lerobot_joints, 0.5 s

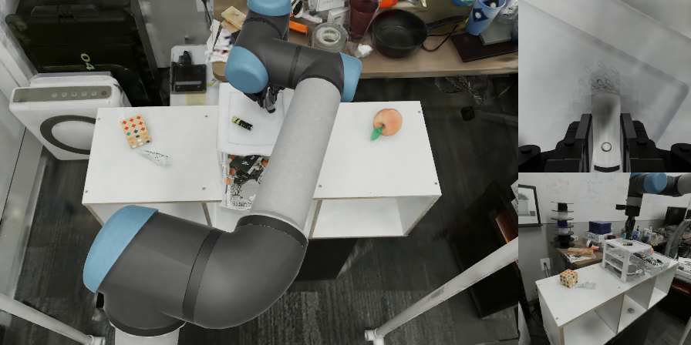R joints -199 -55 62 -97 -90 -45, 740 -105 207, 0 0 -100, 45 -89 0, 16. Camera 108 -77 1053, 46 -1 -89, -2 -100 0
{"j1.pos": -198.5, "j2.pos": -54.6, "j3.pos": 61.6, "j4.pos": -96.9, "j5.pos": -89.8, "j6.pos": -45.1, "grip.pos": 19}

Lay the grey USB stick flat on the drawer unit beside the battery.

{"j1.pos": -198.5, "j2.pos": -54.4, "j3.pos": 62.2, "j4.pos": -97.6, "j5.pos": -89.8, "j6.pos": -45.1, "grip.pos": 0}
